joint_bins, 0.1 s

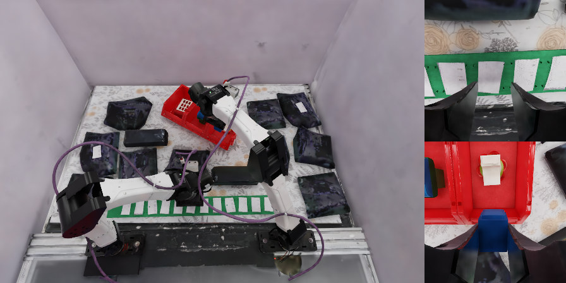R joints 36 131 129 -75 32 65, 426 -78 140, 47 -32 -82, -55 -84 2, 31. L joints -64 95 57 -42 -14 -63, 141 35 37, 29 -6 -95, -1 -100 6, 44. Camera -126 -34 912, 52 -1 -85, -2 -100 0

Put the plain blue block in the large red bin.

128 128 128 128 128 128 57 128 128 128 128 128 128 123
